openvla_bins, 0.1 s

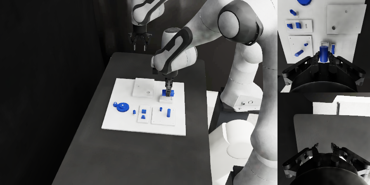R 6 -261 1479, 0 77 64, 99 7 -9, 48. L 147 -7 1263, 2 76 65, 12 -64 76, 31. Camera 880, 0 -77 -64

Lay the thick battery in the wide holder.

128 128 128 128 128 128 144 128 128 128 128 128 128 1
